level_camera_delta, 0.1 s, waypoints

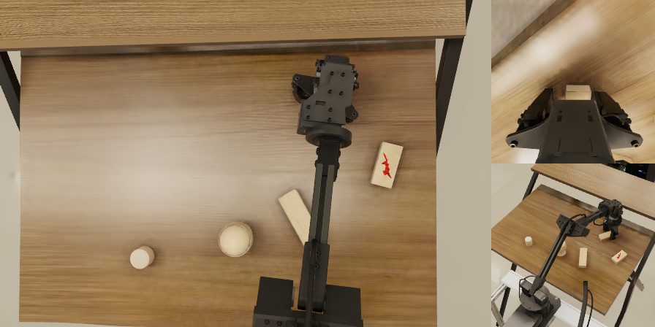R 43 772 96, -6 100 -8, 83 0 -55, 49. Camera 786, -8 100 1, 100 8 0

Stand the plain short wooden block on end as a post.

R500502499501499499457
